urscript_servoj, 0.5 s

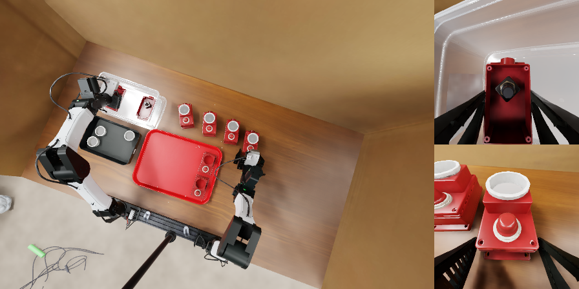R joints -7 116 46 35 -12 -10, 473 -262 20, 81 13 -57, 16 -99 0, 93. L joints 25 132 103 -30 -3 28, 514 484 56, 45 25 -86, 1 -96 -27, 67. Camera 365 -132 944, 10 4 -99, 34 -94 0
servoj([-0.1150, 2.0211, 0.8020, 0.6139, -0.2047, -0.1671]) # right
rq_move(2) # right
servoj([0.4343, 2.2979, 1.7979, -0.5263, -0.0517, 0.4857]) # left
rq_move(73) # left

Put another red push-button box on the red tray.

servoj([-0.1150, 2.0211, 0.8020, 0.6139, -0.2068, -0.1697]) # right
rq_move(73) # right
servoj([0.4343, 2.3018, 1.7979, -0.5263, -0.0501, 0.4857]) # left
rq_move(43) # left
